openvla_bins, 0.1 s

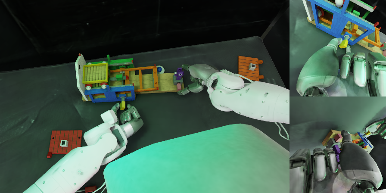R 151 -51 872, -41 32 85, -10 91 -40, 75, tips -58 -53 201, -56 -142 201, -25 -78 97, -5 -81 92, 14 -86 82. L -81 34 824, -16 -77 62, 92 11 37, 29, tips -47 76 195, -46 114 196, -27 76 99, -5 78 94, 13 84 84. Camera 799, 0 -42 -91

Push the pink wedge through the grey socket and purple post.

128 128 129 128 128 128 208 128 128 128 128 128 128 128 128 128 128 128 128 128 128 128 128 127 129 128 128 128 76 128 128 128 128 128 128 128 128 128 128 128 128 128 128 128
